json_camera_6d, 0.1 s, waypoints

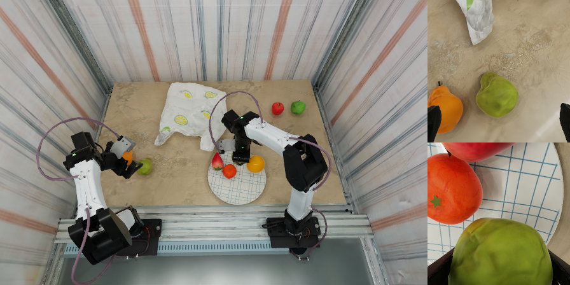R 110 60 987, 1 51 86, 7 -86 51, 64. L -317 59 896, 41 -4 91, 77 55 -32, 94. Camera 965, -1 -50 -87
{"right": {"position": [0.110, 0.060, 0.987], "rotation": [-0.997, -0.058, 0.049, 0.075, -0.856, 0.511], "gripper": 0.064}, "left": {"position": [-0.317, 0.059, 0.896], "rotation": [0.488, -0.834, -0.257, 0.772, 0.550, -0.319], "gripper": 0.094}}

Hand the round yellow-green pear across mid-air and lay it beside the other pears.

{"right": {"position": [0.078, 0.041, 0.933], "rotation": [-0.949, -0.314, -0.017, 0.240, -0.759, 0.605], "gripper": 0.054}, "left": {"position": [-0.312, 0.059, 0.896], "rotation": [0.496, -0.818, -0.293, 0.751, 0.573, -0.328], "gripper": 0.095}}
